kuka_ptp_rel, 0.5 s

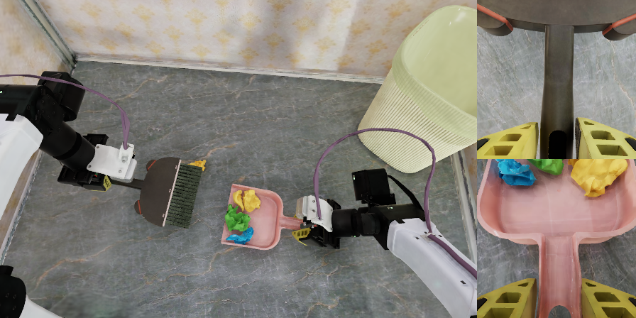R joints 10 99 53 -32 -48 -68, 284 -121 54, 0 76 -65, 99 -7 -8, 25. L joints 7 106 99 -86 10 98, 329 292 150, -6 -17 -98, -100 4 6, 23. Camera 142 -1 757, 39 4 -92, 9 -100 0

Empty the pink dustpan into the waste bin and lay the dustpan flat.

R: PTP_REL {A1 -0.01, A2 0.15, A3 0.15, A4 -0.12, A5 -0.11, A6 -0.10}
R: GRIP(0.0)
L: PTP_REL {A1 -0.15, A2 -0.09, A3 -0.04, A4 0.10, A5 -0.18, A6 -0.43}
L: GRIP(0.0)
